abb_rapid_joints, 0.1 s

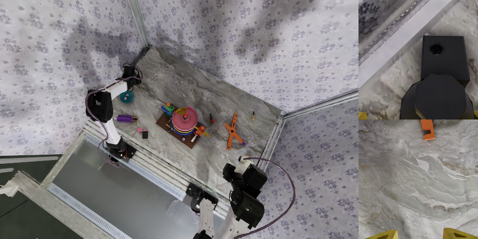R joints -2 66 81 -83 -2 -4, 223 -306 252, 38 2 -93, 4 -100 0, 27. L joints 18 119 73 -11 -16 -20, 446 513 16, 40 44 -80, 71 -70 -3, 61. Camera 168 -44 942, 20 11 -97, 50 -87 0
T_ROB_R: MoveAbsJ [-2.4,65.6,80.9,-83.0,-2.3,-4.4], vmax, fine, tool0;
T_ROB_R: g_MoveTo 27.1;
T_ROB_L: MoveAbsJ [18.1,118.8,73.4,-11.3,-16.3,-19.9], vmax, fine, tool0;
T_ROB_L: g_MoveTo 61.3;

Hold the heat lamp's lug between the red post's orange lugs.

T_ROB_R: g_MoveTo 27.2;
T_ROB_L: MoveAbsJ [18.2,119.2,73.6,-8.6,-14.1,-18.7], vmax, fine, tool0;
T_ROB_L: g_MoveTo 61.6;
